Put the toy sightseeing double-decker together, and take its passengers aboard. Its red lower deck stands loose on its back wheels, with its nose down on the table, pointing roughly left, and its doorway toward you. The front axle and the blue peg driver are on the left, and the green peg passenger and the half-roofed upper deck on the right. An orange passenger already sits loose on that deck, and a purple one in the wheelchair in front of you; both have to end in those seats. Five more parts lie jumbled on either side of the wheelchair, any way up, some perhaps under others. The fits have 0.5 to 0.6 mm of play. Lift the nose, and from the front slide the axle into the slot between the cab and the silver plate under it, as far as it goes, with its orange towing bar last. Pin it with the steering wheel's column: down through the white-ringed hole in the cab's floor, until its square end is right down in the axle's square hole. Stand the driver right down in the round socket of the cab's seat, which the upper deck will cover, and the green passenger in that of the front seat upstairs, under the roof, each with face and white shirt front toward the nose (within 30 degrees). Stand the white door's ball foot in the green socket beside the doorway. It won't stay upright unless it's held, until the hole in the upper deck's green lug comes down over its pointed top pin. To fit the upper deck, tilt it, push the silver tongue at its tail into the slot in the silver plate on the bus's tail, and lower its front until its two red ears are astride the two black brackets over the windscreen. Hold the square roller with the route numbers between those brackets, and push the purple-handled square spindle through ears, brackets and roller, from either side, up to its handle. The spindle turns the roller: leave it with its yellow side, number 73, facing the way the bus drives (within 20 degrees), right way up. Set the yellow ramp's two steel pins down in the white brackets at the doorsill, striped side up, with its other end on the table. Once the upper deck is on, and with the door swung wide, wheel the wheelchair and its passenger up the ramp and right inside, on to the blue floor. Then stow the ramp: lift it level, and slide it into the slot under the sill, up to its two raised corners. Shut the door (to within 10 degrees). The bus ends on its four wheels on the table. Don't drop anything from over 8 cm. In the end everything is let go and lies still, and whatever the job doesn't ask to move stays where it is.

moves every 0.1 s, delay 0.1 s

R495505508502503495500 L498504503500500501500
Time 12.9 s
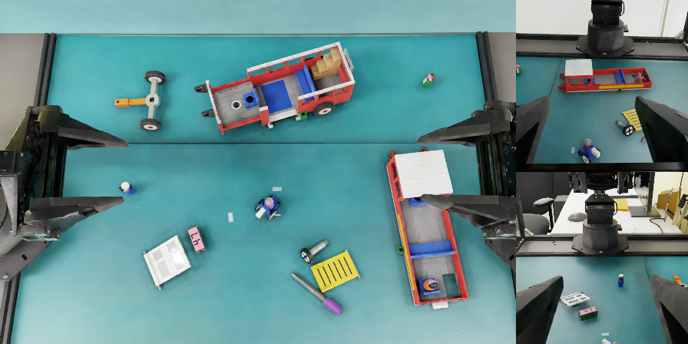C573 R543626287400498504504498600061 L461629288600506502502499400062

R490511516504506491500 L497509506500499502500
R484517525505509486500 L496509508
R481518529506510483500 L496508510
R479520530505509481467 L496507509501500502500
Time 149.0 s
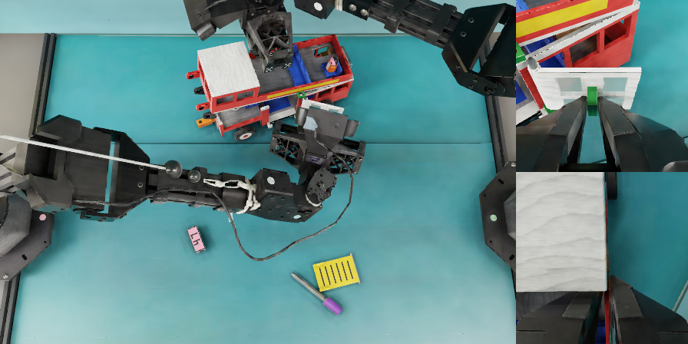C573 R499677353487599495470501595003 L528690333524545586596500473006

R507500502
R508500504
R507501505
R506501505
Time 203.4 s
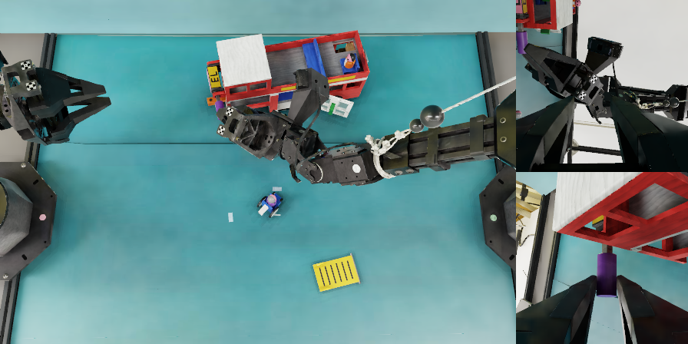C573 R482680330429538559557581515013 L446647323593515535514401506025

L490498495
L492499497
L495500498
L495501498
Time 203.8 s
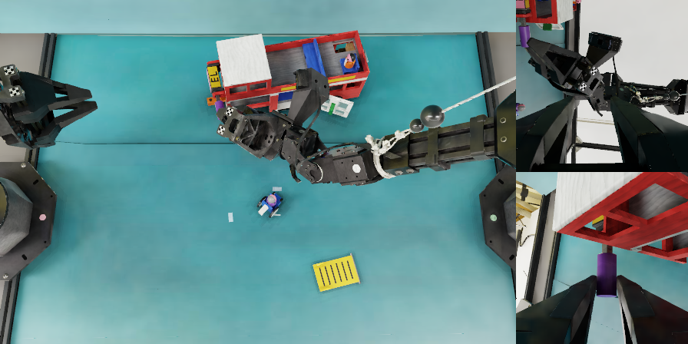C573 R482680330429538559557581515013 L442646321592516534516401504025

L495502497498501500500
L494503497
L495503499
L497502500
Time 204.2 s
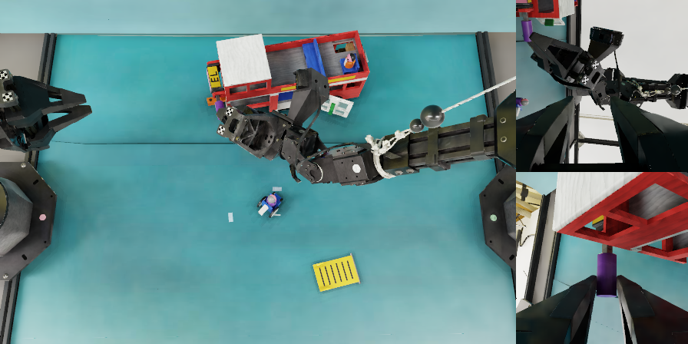C573 R482680330429538559557581515013 L441646319593516533516401503025

hold
hold
L500501502
L500500503
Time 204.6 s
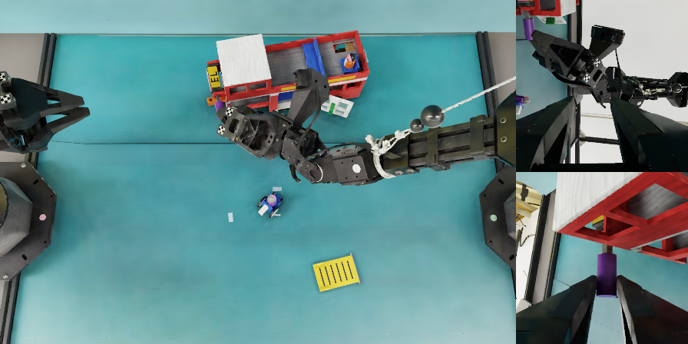C573 R482680330429538559557581515013 L440646319593516533516401503025

L500501502
L500501502
hold
hold
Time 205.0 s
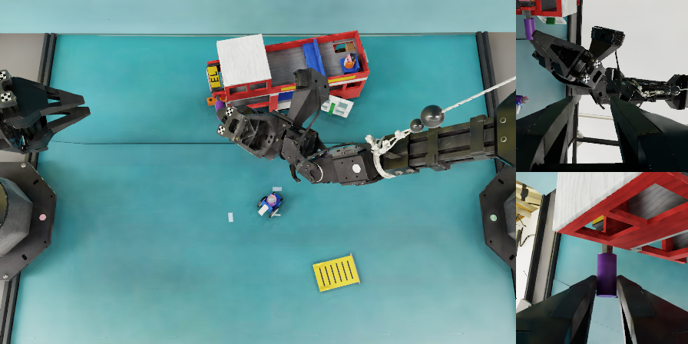C573 R482680330429538560557581515013 L440647319593517533516401505025

hold
hold
R500500500500500500514
R500500500500500501511
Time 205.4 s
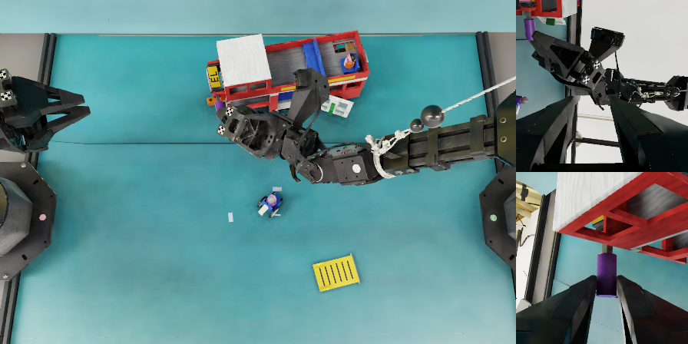C573 R482680330429538560557581515014 L440647319593517533516401506025

R500501500500500500508
R501505500
R501506500
R501505500
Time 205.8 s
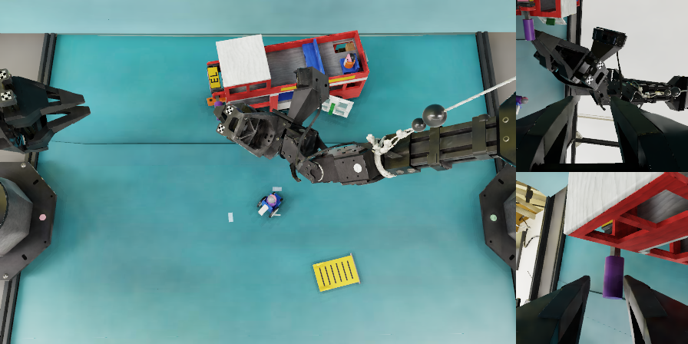C573 R482678330429537560556582515023 L440647319593517533516401506025

R501504500
R501504500
R501504500
R501504500
R501504500
R501504500
R501504500
R501503500
R501502500
hold
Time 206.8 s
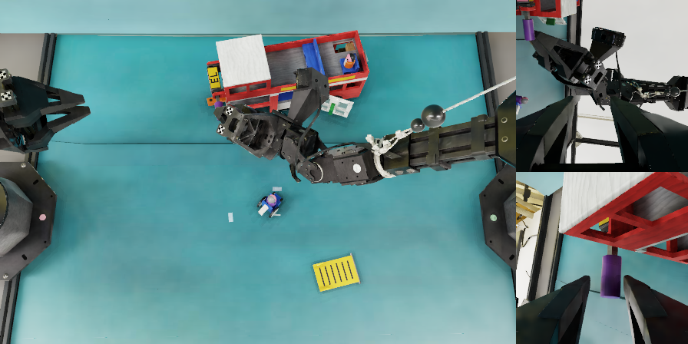C573 R482679330429538560556582515023 L440647319593517533516401506025

hold
R506497494
R513494489
R519489482503503501500
R518484478505505502500
R513487482504504502500
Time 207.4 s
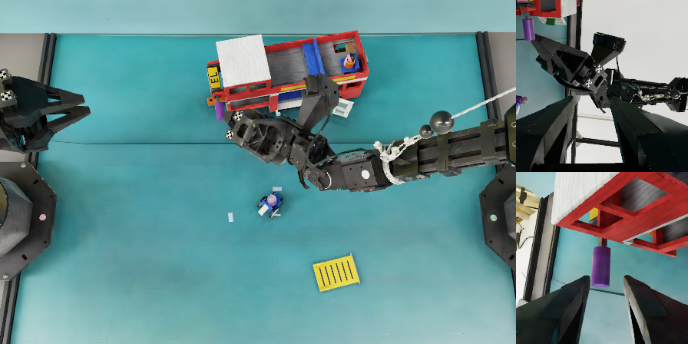C573 R486679327431538562557581514023 L440647319593517533516401506025

R507494485505508503500
R504499488507512503500
R501502489506510502500
R495502493506509502500
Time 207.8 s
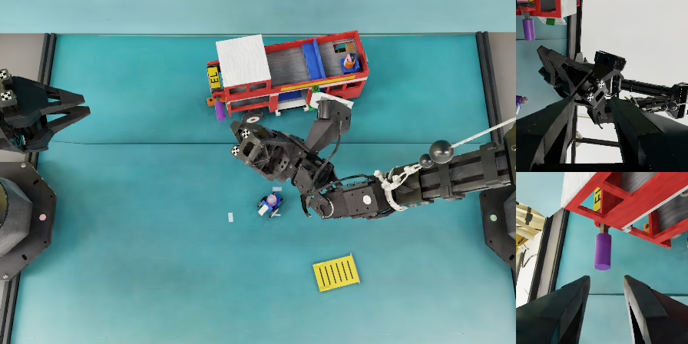C573 R489678322437532571557581514023 L440647319593517533516401506025

R493503500506510502500
R493503502506510502500
R493499502505507502500
R494497503504505502500
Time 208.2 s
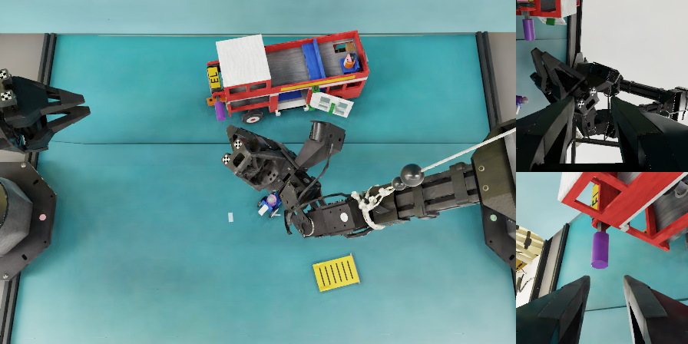C573 R487679322446525580557581513023 L440647319593517533516401506025

R495495506503504502500
R496495506503504502500
R497496504502502502500
R498497501
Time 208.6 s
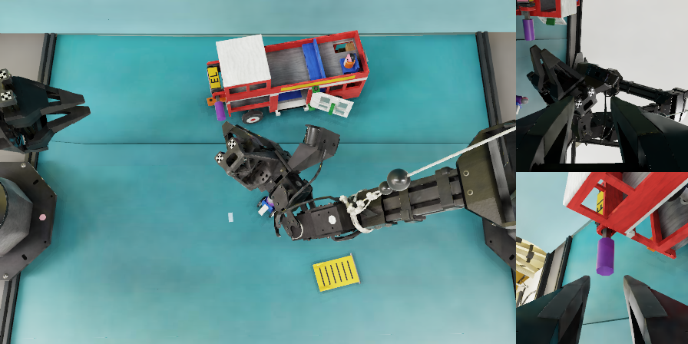C573 R486679324449522583557581513023 L440647319593517533516401506025

R499497501
R499497501
R499497501
R499497501
R499497501
R499498501
R500498501
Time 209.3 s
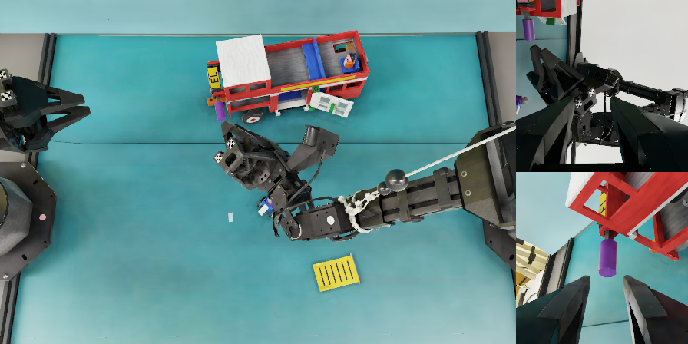C573 R486678324449521584556581514023 L440647319593517533516401506025

hold
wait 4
R498501504498501500500
R496502507497501499500
R494502509497501499500
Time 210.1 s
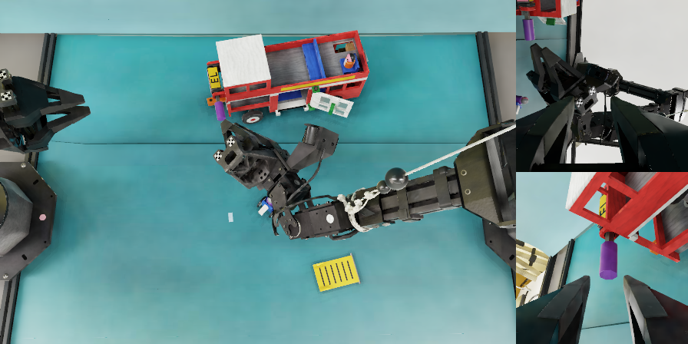C573 R485678325450521584556582513023 L440647319593517533516401506025

R495503508497501499500
R496504507
R496506505
R496506506
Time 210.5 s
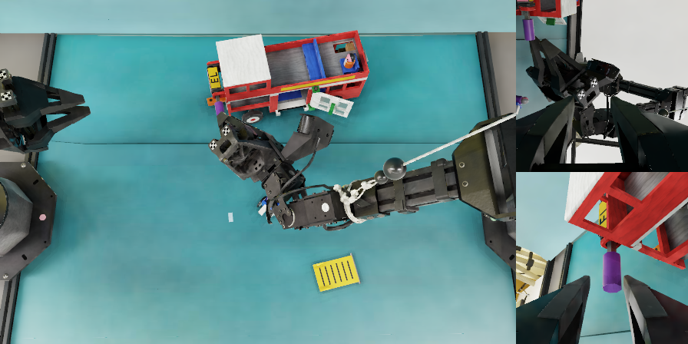C573 R484678328451524584556583509023 L440647319593517533516401506025

R496505506
R496503503
R498503501
R498502499
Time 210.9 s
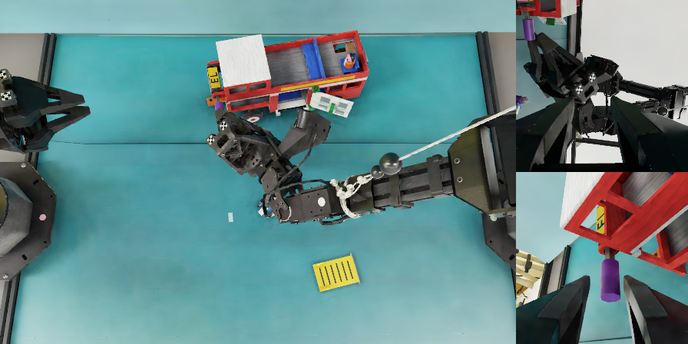C573 R483679330451524584556583509023 L440647319593517533516401506025

R499503499
R499503499
R499503499
R499502499
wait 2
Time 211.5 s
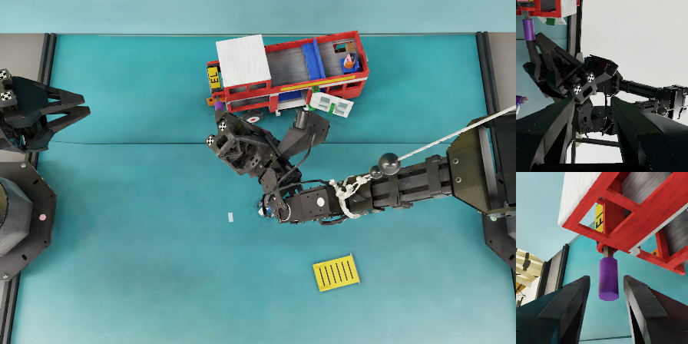C573 R483679330451524584556582509023 L440647319593517533516401506025

R499501499500500499477
R500500499500500499477
R500500500500500500488
R500500499500500500488
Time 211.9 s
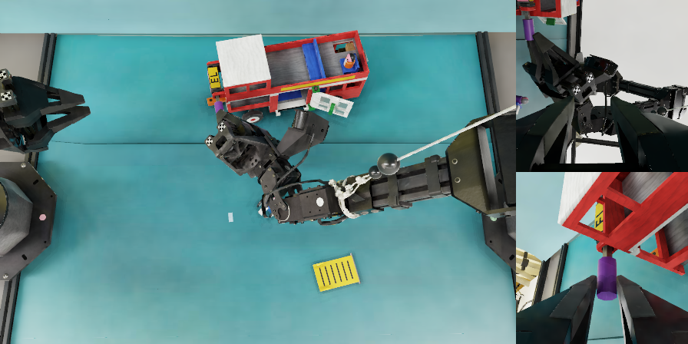C573 R483679330451525584557582510013 L440647319593517533516401506025

R500500499500500500488
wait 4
R500495501501501496490
R499490501501501491490
R499491502502501487490
R499493502502500486490
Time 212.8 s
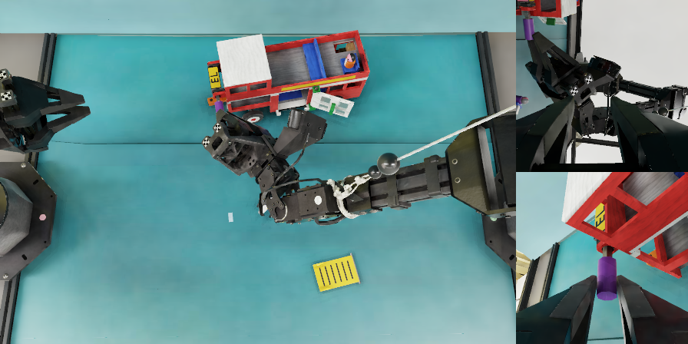C573 R483679330454527584565576511013 L440647319593517533516401506025

R499497503502500484490
R499500502502501483490
R499499502502501484490
R499500502502501484490
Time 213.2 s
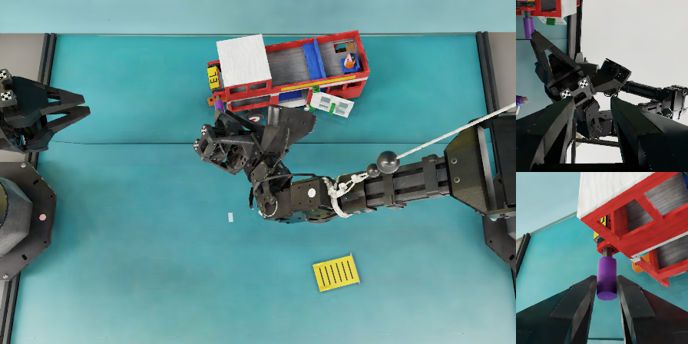C573 R483679330460534585580559514013 L440647319593517533516401506025

R499499502502501484490
R498500503502501484490
R498499502502500484490
R498500502502500484490
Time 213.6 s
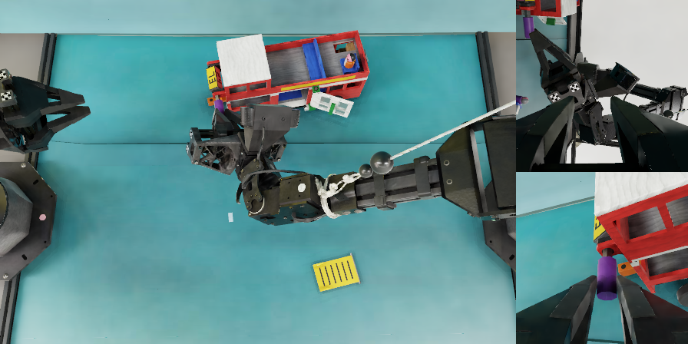C573 R482679330468538587590539516013 L440647319593517533516401506025

R498499501502501484490
R498500501502501484490
R498500501502501484490
R498500501502500484490
